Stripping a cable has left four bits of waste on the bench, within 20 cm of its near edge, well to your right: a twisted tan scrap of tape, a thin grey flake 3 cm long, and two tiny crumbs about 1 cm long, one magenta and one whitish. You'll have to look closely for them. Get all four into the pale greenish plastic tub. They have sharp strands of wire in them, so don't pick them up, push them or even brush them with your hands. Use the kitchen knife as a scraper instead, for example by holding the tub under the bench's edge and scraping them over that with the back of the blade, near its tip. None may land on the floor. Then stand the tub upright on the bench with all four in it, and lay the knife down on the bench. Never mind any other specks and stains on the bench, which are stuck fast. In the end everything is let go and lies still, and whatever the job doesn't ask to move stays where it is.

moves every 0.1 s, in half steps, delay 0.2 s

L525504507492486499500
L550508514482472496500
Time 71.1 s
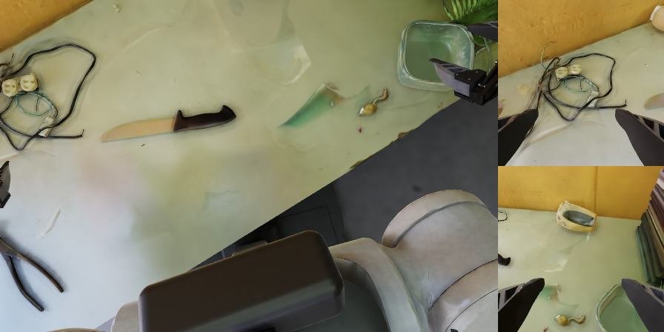C580 R576639326446559560575501567083e599640222 L379671284505559580600499494083e427646174

L570502524482472496500
L564498524484472498500
L566498525482472496500
L572516514472466494500e388418490
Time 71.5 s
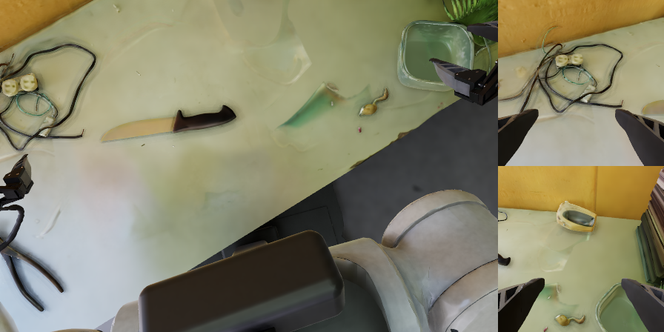C580 R576639326446559560575501567083e599640222 L387673287492568573599497513083e431649176

L590528510465460491500e404458534
L604536502457454490500e417496578
L613538500453450489500e419514613
L624540495447446489500e416518646
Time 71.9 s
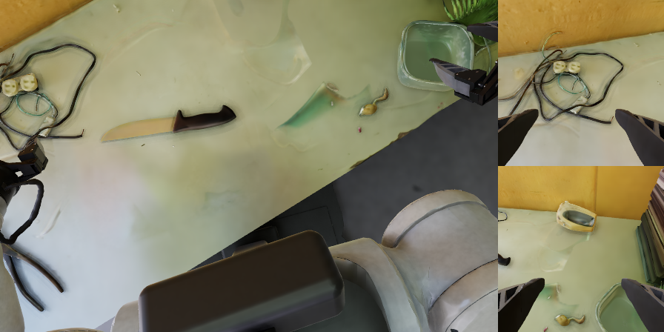C580 R576639326446559560575501567083e599640222 L392670293484569571597496526083e422643174

L631544487443444487500e336426682
L634548478437442487500e292330730
L617560450430438489500e309270760
L574572417423426495500e356242766
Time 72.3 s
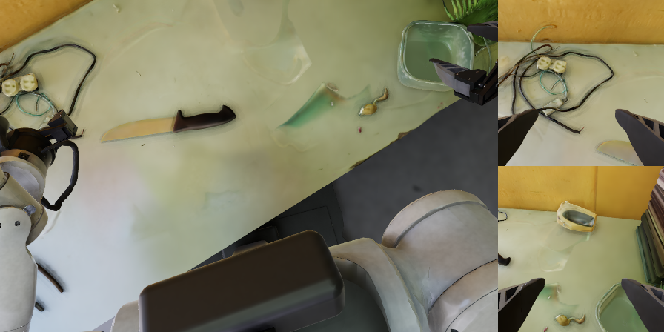C580 R576639326446559560575501567083e599640222 L409669305479573565589487543083e410642191

L535582396418410501495e404218769
L501582389416398507495e448230760
L474576392418390514495e485244744
L460562408426386521500e518268725
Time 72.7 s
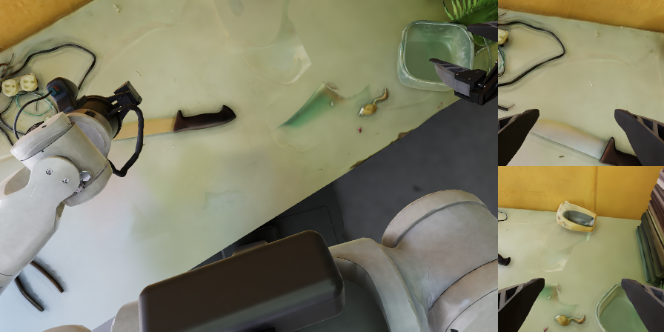C580 R576639326446559560575501567083e599640222 L435671314490581558586478546081e395632217

L452542433436390527495e546304697
L461522466453400527500e565352659
L492508505476424519495e568420611
L532510529492454504500
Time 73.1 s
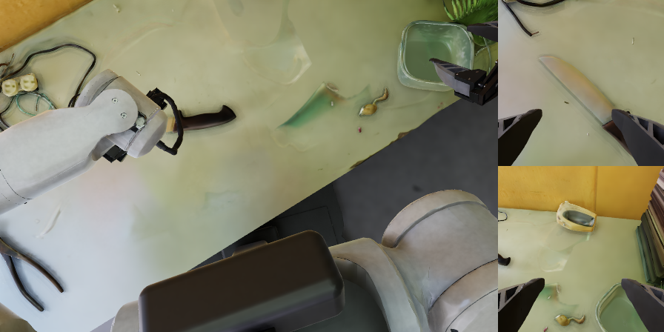C580 R576639326446559560575501567083e599640222 L444683302476596513552502586074e396607251

L552518520493462495495
L557518519494462493500
L529512513497478497500
L526510512496482499500
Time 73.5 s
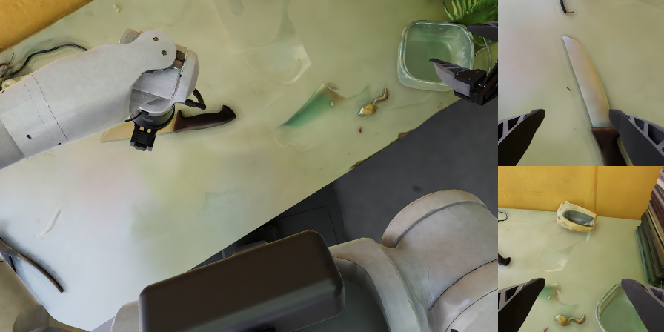C580 R576639326446559560575501567083e599640222 L451686305472596493516512598068e408600267

L536512511495476496500
L536512511497478497500
L517508506498488499500
L516506504499490497493
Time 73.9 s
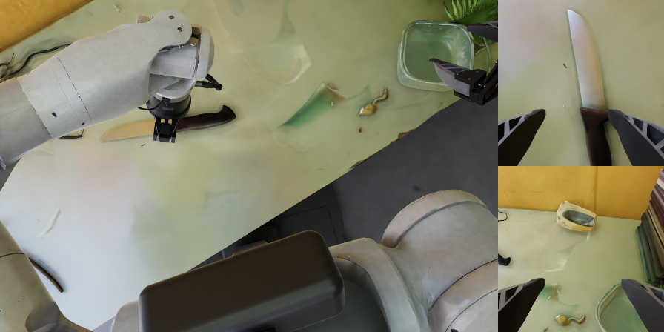C580 R576639326446559560575501567083e599640222 L458687308476596487503514599067e414602271

L518508504497488497493
L519508505496488499500
L516506504498490499500
L512504502498492499500
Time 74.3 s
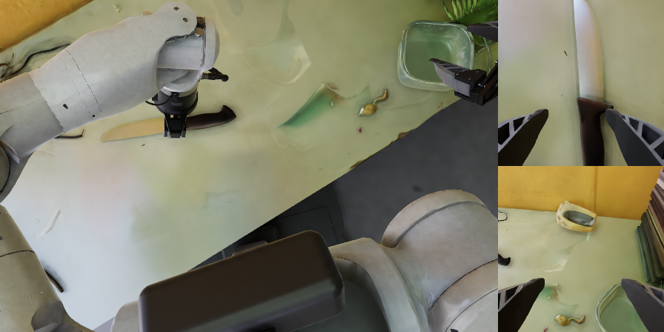C580 R576639326446559560575501567083e599640222 L462689309479596483493516599061e417604273

L512504502499494497500
L511504504499494497500
L510504502498492499500
L512504502500494500500
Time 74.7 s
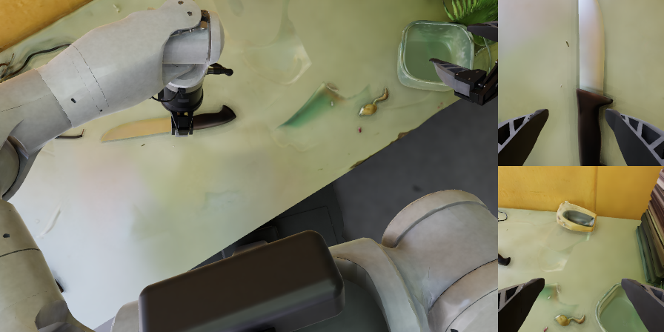C580 R576639326446559560575501567083e599640222 L464690310481596481488517598061e419605275

L508502501
hold
hold
hold
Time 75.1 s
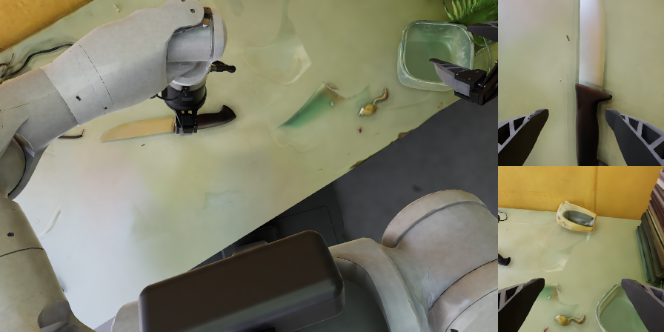C580 R576639326446559560575501567083e599640222 L466690310482596481485517597061e420605275

R504504501499498497500e506494500
R516516504497496486500e522474498
R530534507491490473500e543446499
R540548508486484463500e557422507
R545558510484480458500e563404515
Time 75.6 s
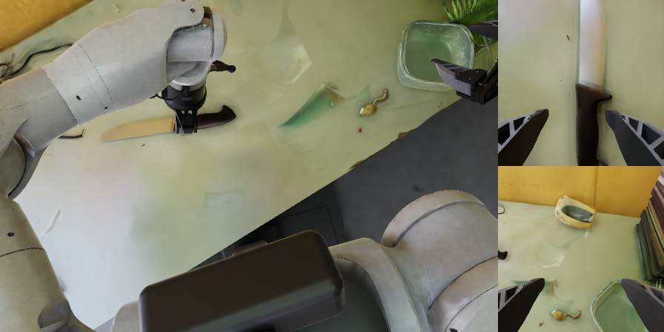C580 R578641327449564558573497569083e603636222 L466690310482596481485517597061e420605275

R540568513483474455500e562394529
R532574512482466457500e555392546
R522582510481462461500e545398562
R512586507478464466500e535410573
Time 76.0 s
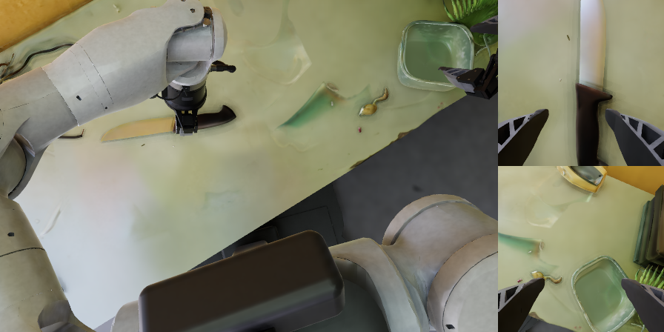C580 R586653330463582543556483581083e615617227 L466690310482596480485517597061e420605275

R500586500480464473500e523428577
R493578495482468480500e513448569
R493564491486476486500e505466555
R495540492492484493500e503482533
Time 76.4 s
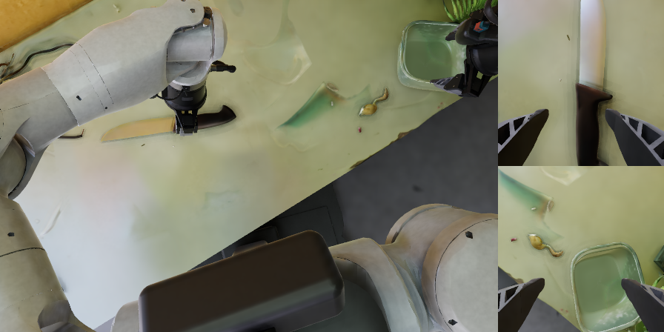C580 R587669332473593523529485595083e621600241 L466690310482596480485517597061e420605275

R500518496494494498500e500494513
R502504501
hold
hold
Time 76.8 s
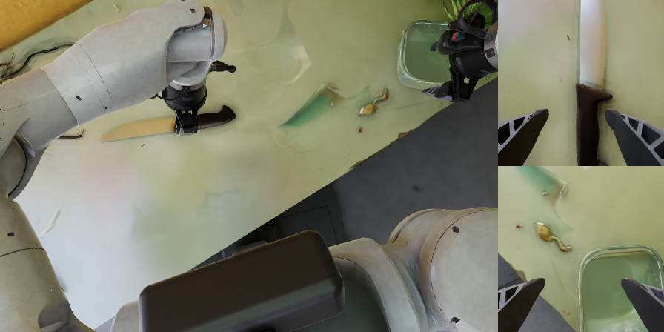C580 R586676331476596516519489598083e622596247 L466690310482596480485517597061e420605275

hold
R504512501501500498487 L502512501500500500489
R505522504501502498487 L502524501499502502489
R506528502500502500493 L502530501499502502494
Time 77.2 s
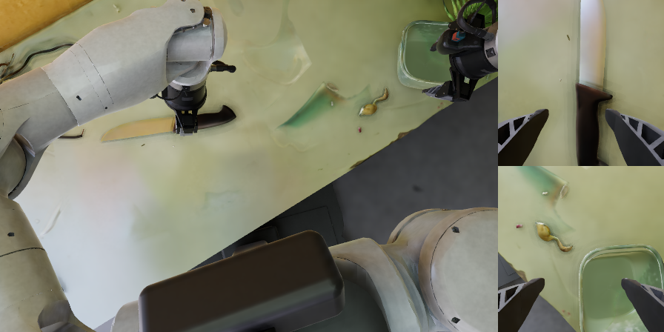C580 R586676331476596516519489598080e622597248 L466691310482596480485517597058e420606275

R506530502e498526499 L501530503
R507530503e498532499 L499530502499502502500
R504524508 L499528502499504502500
R506526507502502501500 L499530502e512534496
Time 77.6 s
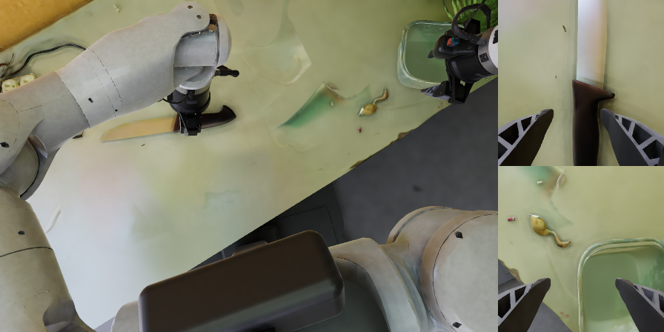C580 R588681331477596516519489597070e622598248 L467695310482596480485517597051e422609276

R503516503 L499518502e506528496
R500518500500500500479e497524497 L501508496
R497522501500500500479e496530499 L499504502
R497524501499502502489 L497506501
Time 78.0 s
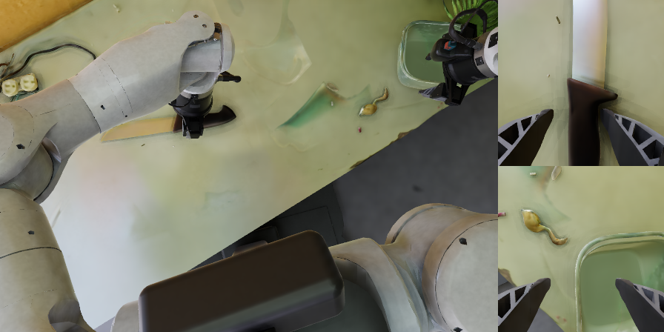C580 R589686333477596517520488597065e622601249 L467701310481596480486518597051e424614275

R500522500 L497504503
R500522500 L499504502
R498520499e497514501 L499504502
R500510500e497518497
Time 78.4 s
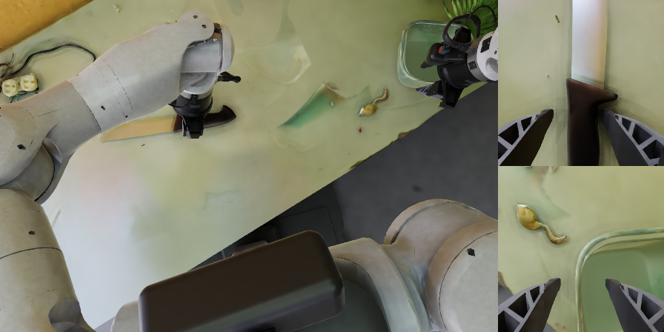C580 R589690333477596517521488597050e621604250 L467701310481596479486518597051e424615275

R497502501500500500460 L499500504499502502460
R499500502500500500460 L499500502499502502460
R500500500500500500465 L497500501500502500464
R500500500500500500484 L497500501500500500472
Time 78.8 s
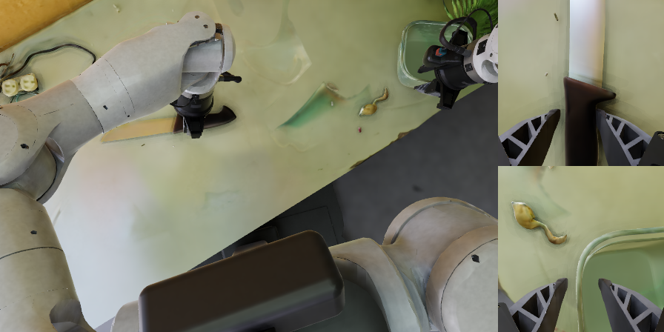C580 R589693333477596516521488597025e621606250 L468702310480596479487518597032e424615275

L497500501500500500472
L497500501500500500472
hold
R500476500 L500468500
R500452500 L500436500
R499464504 L501452503
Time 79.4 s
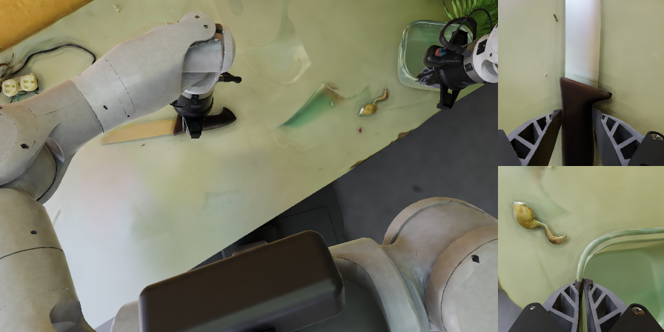C580 R589692333477596516521489597002e621606250 L467701310480596479487519597029e424614275

R499490502 L497488501
L500502496
hold
hold
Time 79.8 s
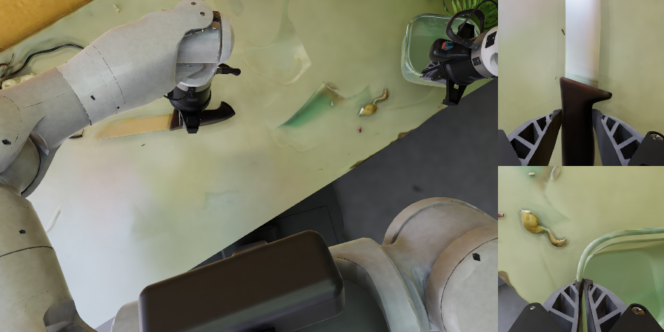C580 R588687333476596516521488597002e621607248 L467694311480596480487518598029e423608276

L514496492504516501490
L526492488508532501490
L534488489511540500490
L531488490511540500490
L531488490511538498490e498504499
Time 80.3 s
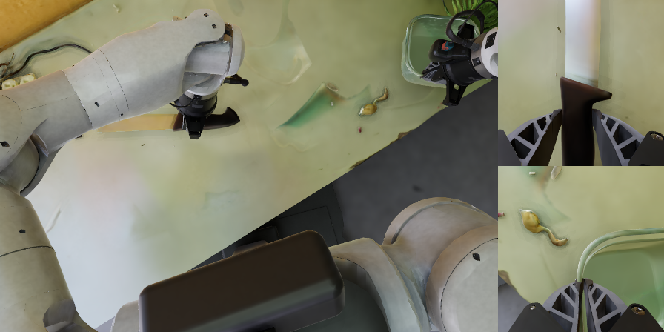C580 R589687333477596516521489597002e621607248 L470693309477596486501514599029e423607277

L533490491511538498490e499506497
L535492487510538497490
L534492489510538495490
L533492491510540495490
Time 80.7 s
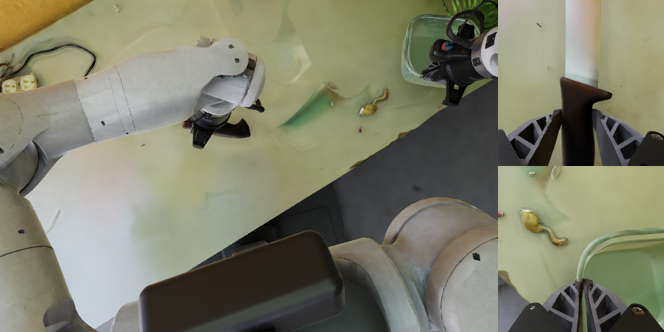C580 R589687333477596516521489597002e621607248 L476691308476597501528506596029e423606277

L531492492510538495490
L533492493510538495490
L532494495509538493490
L532494495509538493490
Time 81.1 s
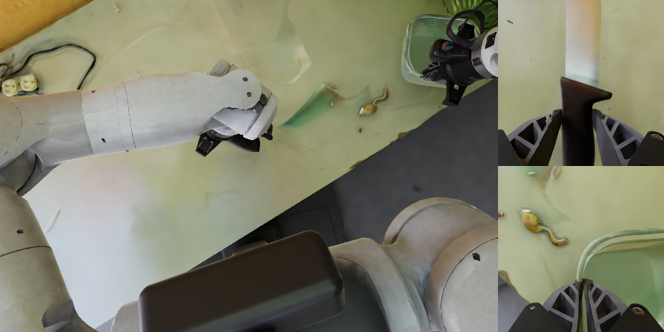C580 R589687333477596516521489597002e621607248 L483690306482597515554498584029e423605277

L532494495509536493490
L534496494507538492490
L532496495507538492490
L531498497505538491490
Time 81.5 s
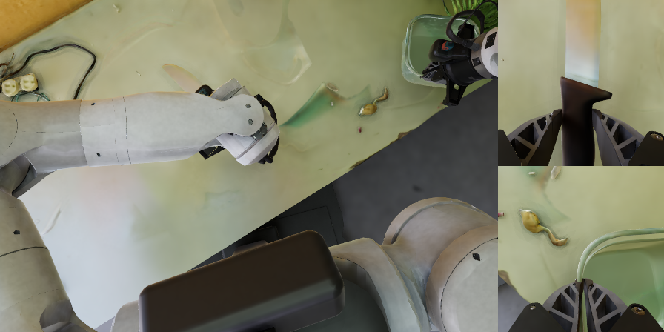C580 R589687333477596516521489597002e621607248 L490689305493597524575489565029e421605276

L531498497505538491490
L529498498505532491490
L525498496504528491490
L520498499503522493490
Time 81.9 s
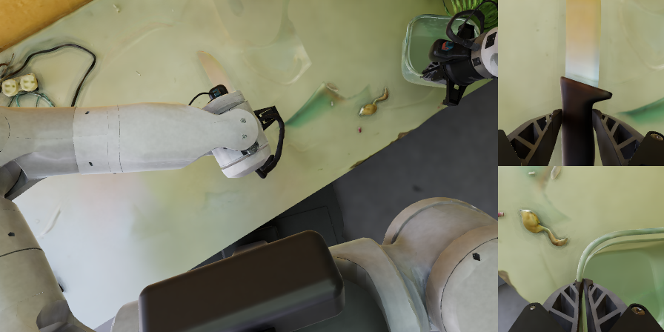C580 R589687333477596516521489597002e621607248 L497688305507596529589481542029e419605275

L510500502501512496490
L510500502501510498490
L510500502501512498490
L510498502501512496490
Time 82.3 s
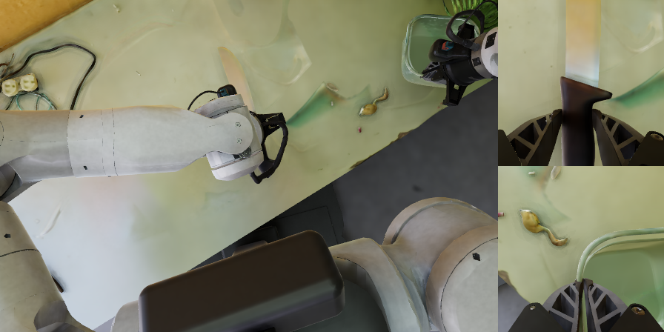C580 R589687333477596516521489597002e621607248 L501688304515595528593477529029e418605274

L509498504501512496490e493508495
L509500504501512496490e494510493
L513500500501512496490
L506500502501506498490
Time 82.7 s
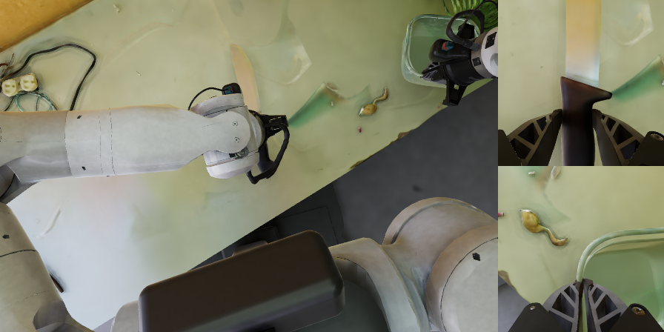C580 R589687333477596516521489597002e621607248 L503688304519594527595475520029e417605273

hold
hold
hold
hold
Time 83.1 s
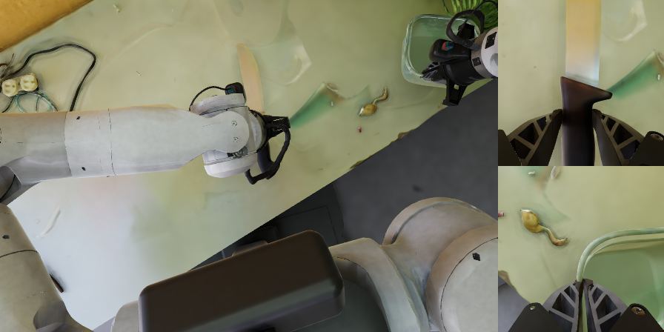C580 R589687333477596516521489597002e621607248 L504688304521594527595474517029e417606273

R508500490500494500498 L506500502501504498490
R516500480500490500498 L510500502501510496490
R517500477500490500498 L508500501501510496490
R517500477500490500498 L506502500501510498490
R517500477499490502498 L508502501501510498490
R517500477499490502498e495516474 L510500502501510496490
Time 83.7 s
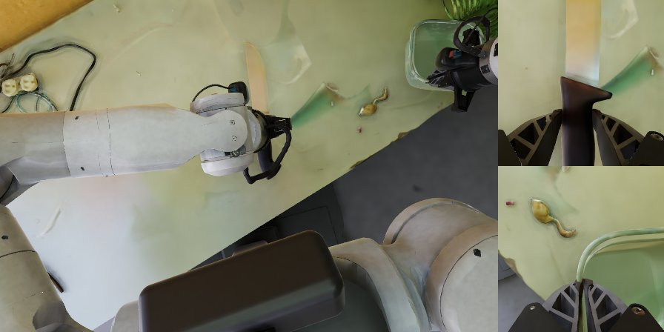C580 R592687329476596515515488598002e621607244 L505688304525593526595471511029e417606273

R519500477500490500498e494518476 L510500502500510496490
R509500488 L503500503
R509500486500494500498 L503500503500506500490
R513498481500490500498 L508500501501510498490
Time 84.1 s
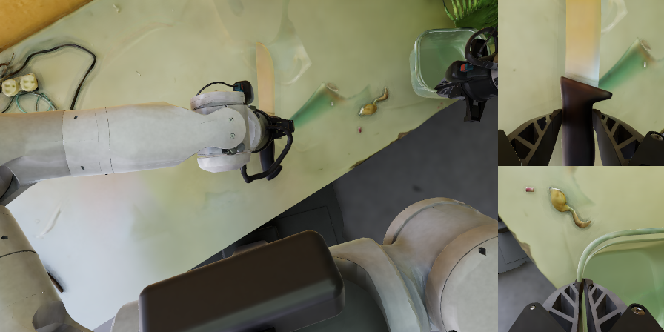C580 R595687325474596513508488599002e620609239 L507689304529593524595469504029e416606273

R517500477498490499498 L510500502501510496490
R519500477498490499498 L510502502501510498490
R520500475500490500498 L510502502499510497490
R520500475500490500498 L510500502500512496490
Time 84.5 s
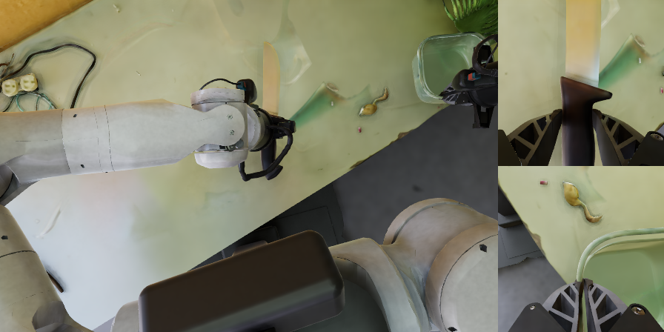C580 R597687321474596512502488599002e620609237 L509689304532592522594467498029e416605273

R520502475498490499498 L510500502501512496490
R512500485500494500498 L504500501
R512500485500494500498 L506500502500504500490
R516500480500490500498 L510500502499508497490
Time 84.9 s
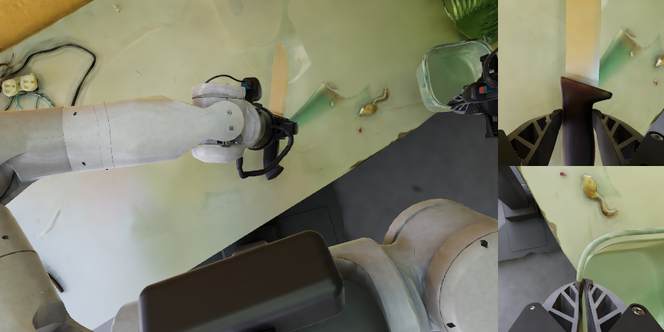C580 R601687316473596510494488599002e619609233 L511689304536591519593465490029e417606273

R519502477498490499498 L512500502499512497490e503510499
R520502475498490499498e495508485 L509502504501512498490e503510499
R518500475500490500498e494508483 L510502502500510496490
R518498479499490502498 L511502500500510496490
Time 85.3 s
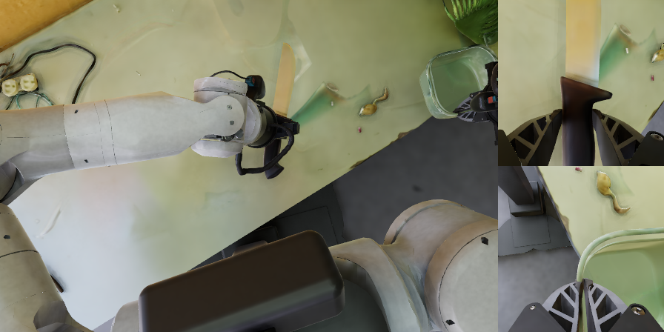C580 R604687312473596508487488598002e619609230 L512689305539591516592464485029e417606273

R519500477500490500498 L511502500501510498490
R512500485 L507502498500506500490
R510500485498494499498 L508502501499506497490
R513500481500490500498 L510502502499510497490
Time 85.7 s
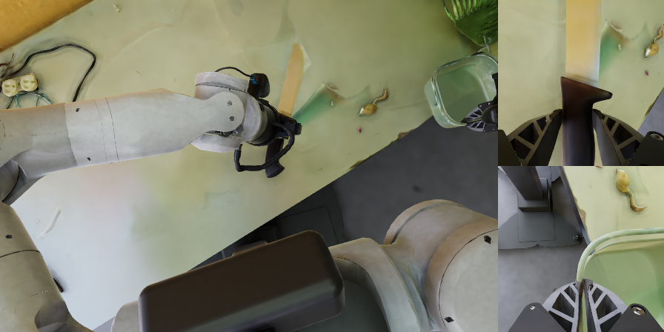C580 R608687308472596506480488597002e618609227 L514689305542590513590462479029e417607273

R519502477499490502498 L511502500499510497490
R520502475498490499498 L511502500499510497490
R520500475498490499498 L510502502499512497490
R520500475500490500498 L513502500499512497490
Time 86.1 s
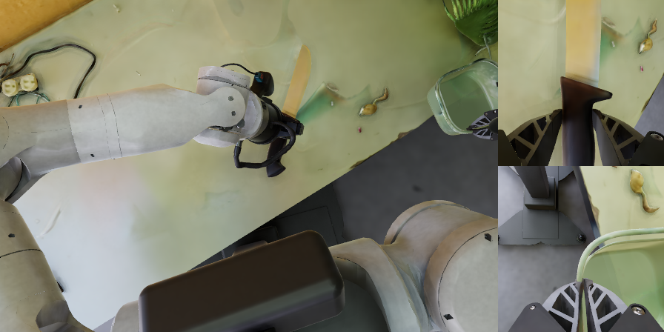C580 R611687304471596504474488596002e617609225 L516690305544589509587459473029e418607274

R520500475500490500498 L512504502499510497490
R512500485498494499498 L506502500
R510506485500494500498 L506502500501506498490
R508510478502492501498 L509502499499510497490
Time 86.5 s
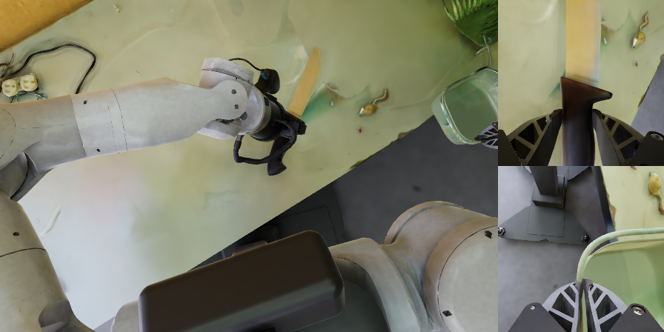C580 R614687300471596502467488594002e616608223 L518690305547588505584458467029e420607275

R510514474499492502498 L511504500499510497490
R508514473499490502498 L512504502499510497490
R510514474502490501498 L513504500497510497490
R510514474502492501498 L510502502499510497490
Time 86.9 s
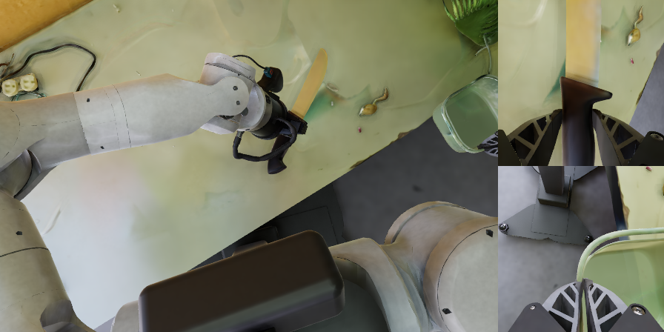C580 R616688296471596501461487591002e615608220 L520690305548587502581456462029e421608275

R510514474499492502498 L510502502499510497490
R504510482 L509502499498508499490
R498514489502498501498 L508502501498506499490
R491522490 L510500502499508497490e509508504
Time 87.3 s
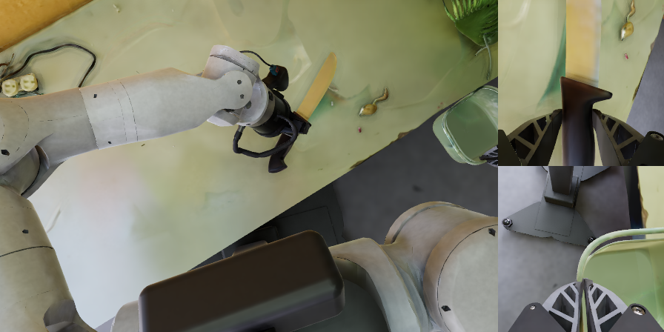C580 R618691291470596500456486589002e614608218 L521691305550587497578454457029e423608276

R485526488503498503498 L512502502499510497490
R485524490503496503498 L513502500499510497490
R485524488503496503498 L512502502499510497490
R485524490 L512502502499510497490
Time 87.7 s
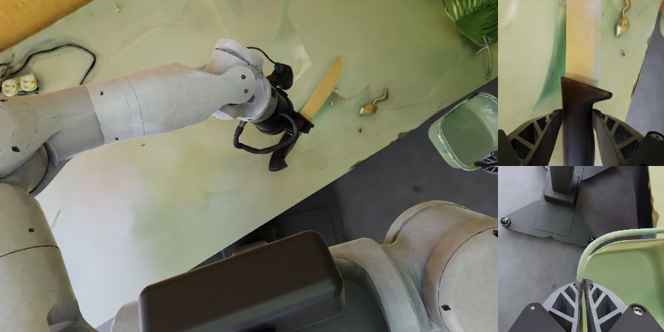C580 R617695289470595501455484588002e612611215 L523691306551586493574452453029e425609277

R485526488503498503498 L512500502499510497490
R486522491 L510500502499508497490e517480511
R486522493 L510502502499506497490e520476514
R485522494503498503498 L507502505498508499490
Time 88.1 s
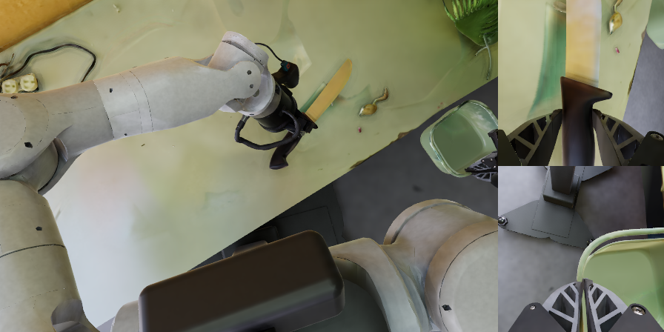C580 R615699287469595503454482587002e610614213 L525692306551585488570451448029e428610278

R481524493 L509502505498510499490
R483526494503500503498 L509502504499510497490
R483526494 L512504502499510497490e526482512
R481524493502500505498e496504494 L512504502498508499490e529474513
